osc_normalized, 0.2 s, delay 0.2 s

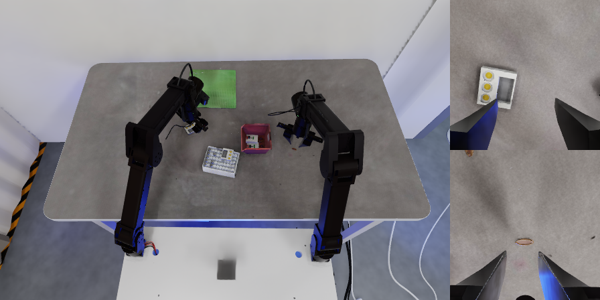R 395 -257 41, -1 -1 -100, -43 -90 1, 31. L 455 142 57, 4 -5 -100, -73 -68 1, 55. Camera -158 -19 968, 49 3 -87, 3 -100 -2

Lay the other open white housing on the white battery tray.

[0.000, 0.000, 0.000, 0.000, 0.000, 0.000, 0.32, 0.024, 0.033, -0.004, -0.010, 0.000, -0.038, -0.24]
